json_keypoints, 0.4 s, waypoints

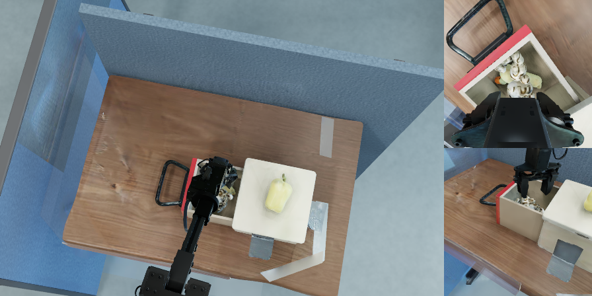R 337 -14 96, -2 1 -100, 81 -58 -3, 45. Camera 100 -92 1372, 25 7 -97, 26 -97 0
{"arm": {"points": [340.0, -15.7, 215.5, 310.7, 4.3, 96.4, 363.5, -33.3, 94.7]}}

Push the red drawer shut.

{"arm": {"points": [335.1, 61.6, 236.3, 322.5, 93.5, 116.6, 347.2, 32.2, 116.0]}}
